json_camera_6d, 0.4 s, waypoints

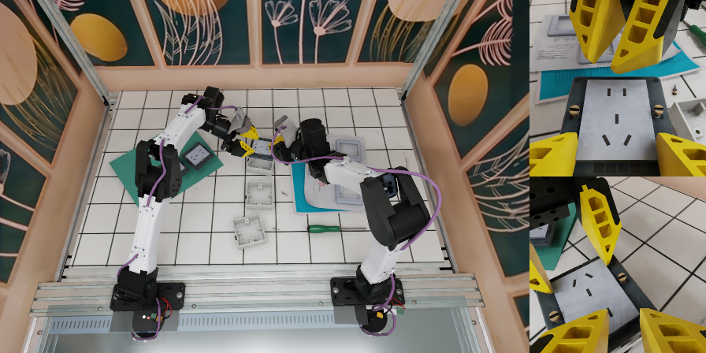R 32 -104 984, -65 -28 71, 68 -63 38, 20. L -38 -104 1002, 87 40 28, -23 84 -50, 50. Camera 933, 0 -49 -87
{"right": {"position": [0.032, -0.104, 0.984], "rotation": [-0.337, -0.726, -0.599, 0.683, -0.627, 0.375], "gripper": 0.020}, "left": {"position": [-0.038, -0.104, 1.002], "rotation": [0.434, -0.370, -0.822, -0.226, 0.838, -0.497], "gripper": 0.050}}

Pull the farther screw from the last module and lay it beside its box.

{"right": {"position": [0.010, -0.120, 0.998], "rotation": [-0.299, -0.710, -0.638, 0.672, -0.631, 0.387], "gripper": 0.020}, "left": {"position": [-0.039, -0.103, 1.005], "rotation": [0.451, -0.365, -0.814, -0.222, 0.838, -0.498], "gripper": 0.045}}
